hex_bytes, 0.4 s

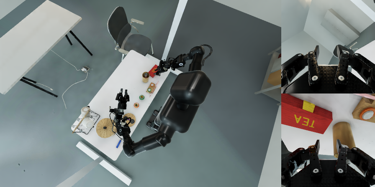R 164 1166 618, -57 81 14, -26 -2 -97, 45. L -141 919 316, 10 -20 98, 62 78 10, 48. Camera 1297, 0 95 30, 100 0 0

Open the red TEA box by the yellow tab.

9A774084193580898C7BF800800800800800800732
